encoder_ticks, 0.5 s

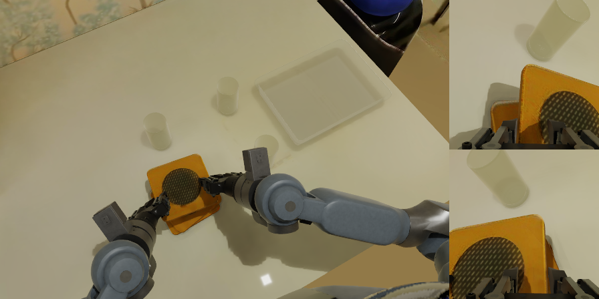R joints -41 61 -21 120 95 -21 69, 436 9 98, 56 32 -76, 0 -92 -39, 32. L joints 54 -39 2 -126 -103 24 -54, 434 133 101, 58 -30 -76, 4 -92 39, 32. Camera 131 82 971, 38 -15 -91, -38 -93 0
1585,2739,1813,3413,3132,1805,2831,32,2663,1605,2071,611,880,2316,1433,32

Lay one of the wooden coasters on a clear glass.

1685,2658,1893,3392,3292,1743,2796,30,2454,1445,2144,680,791,2358,1272,30
